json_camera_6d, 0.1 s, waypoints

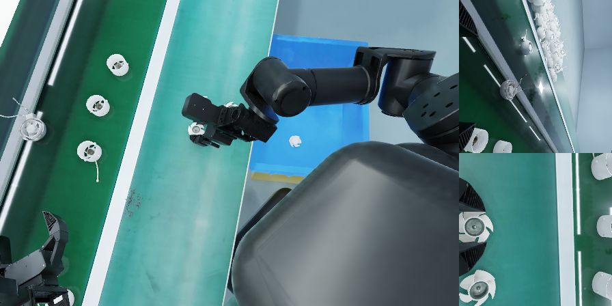R -88 -63 784, -58 1 81, 25 -95 19, 36. L -440 142 619, -49 -74 46, 86 -49 12, 94. Camera 766, 0 -22 -98
{"right": {"position": [-0.088, -0.063, 0.784], "rotation": [-0.774, -0.312, -0.551, 0.249, -0.950, 0.188], "gripper": 0.036}, "left": {"position": [-0.440, 0.142, 0.619], "rotation": [-0.137, -0.451, -0.882, 0.861, -0.494, 0.119], "gripper": 0.094}}

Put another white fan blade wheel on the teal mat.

{"right": {"position": [-0.088, -0.064, 0.784], "rotation": [-0.775, -0.312, -0.549, 0.249, -0.950, 0.188], "gripper": 0.062}, "left": {"position": [-0.440, 0.142, 0.619], "rotation": [-0.137, -0.451, -0.882, 0.861, -0.494, 0.119], "gripper": 0.094}}
